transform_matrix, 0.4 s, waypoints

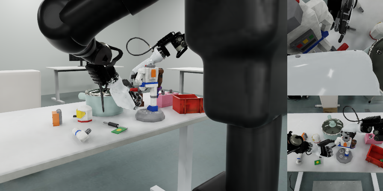R 446 -32 114, -37 55 -75, 83 55 -1, 39, tips -68 129 181, -66 182 195, -65 125 142, -84 131 131, -103 137 119. L 423 30 107, 61 -79 0, -2 -1 -100, 40, tips 38 108 195, 41 180 210, 45 124 155, 66 127 146, 87 134 139. Camera -271 556 254, 75 -64 -18, -65 -76 0
right matrix: -0.410 0.833 -0.371 0.446 0.628 0.553 0.547 -0.032 0.661 -0.009 -0.750 0.114; gripper: 0.039; thumb: -0.068 0.129 0.181; index: -0.066 0.182 0.195; middle: -0.065 0.125 0.142; ring: -0.084 0.131 0.131; little: -0.103 0.137 0.119
left matrix: -0.792 -0.019 0.610 0.423 -0.610 -0.011 -0.792 0.030 0.022 -1.000 -0.002 0.107; gripper: 0.040; thumb: 0.038 0.108 0.195; index: 0.041 0.180 0.210; middle: 0.045 0.124 0.155; ring: 0.066 0.127 0.146; little: 0.087 0.134 0.139

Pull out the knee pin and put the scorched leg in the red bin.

right matrix: -0.412 0.833 -0.370 0.441 0.629 0.554 0.546 -0.027 0.660 -0.008 -0.751 0.092; gripper: 0.045; thumb: -0.067 0.130 0.181; index: -0.066 0.181 0.195
left matrix: -0.789 -0.007 0.615 0.427 -0.615 -0.017 -0.789 0.029 0.016 -1.000 0.009 0.113; gripper: 0.038; thumb: 0.038 0.109 0.195; index: 0.041 0.181 0.210
